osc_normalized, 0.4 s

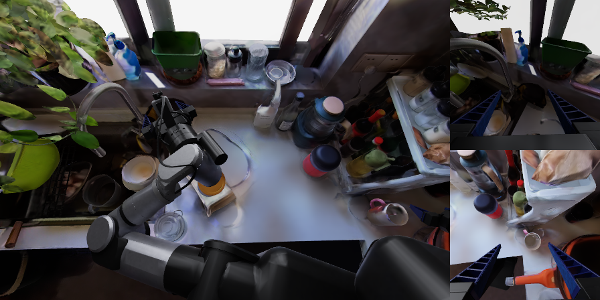R 343 -318 291, 54 15 -83, 25 -97 -1, 103. L 370 539 307, 61 72 -34, 77 -64 0, 103. Camera 71 251 909, 36 8 -93, 32 -95 4

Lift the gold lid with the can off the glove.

[0.000, 0.000, 0.000, 0.000, 0.000, 0.000, -1.00, 0.021, -0.153, -0.140, -0.150, 0.129, -0.103, -1.00]
